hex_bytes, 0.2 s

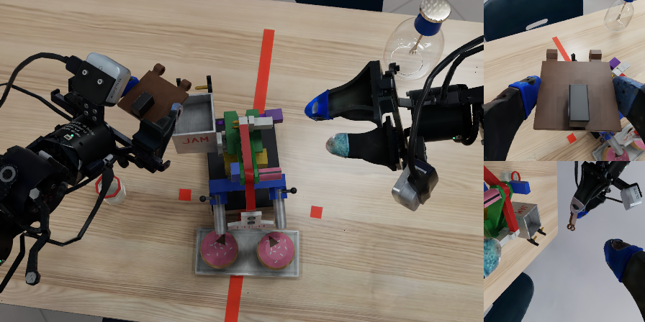R 89 588 238, -94 35 1, -35 -94 5, 90. L -105 622 295, 55 46 70, 82 -10 -57, 63. Camera 895, 0 95 32, 100 0 0

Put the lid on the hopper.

82370A70C8687608180007887D586590079778275F
